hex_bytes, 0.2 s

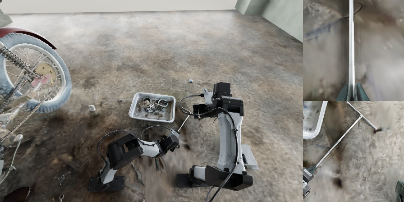R 276 582 386, -2 89 46, 100 -1 6, 98. L 142 877 356, 44 66 60, 79 3 -61, 7. Camera 892, 0 78 62, 100 1 0

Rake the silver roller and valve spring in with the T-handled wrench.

8008008008008008000008047F87FD800800800FFF
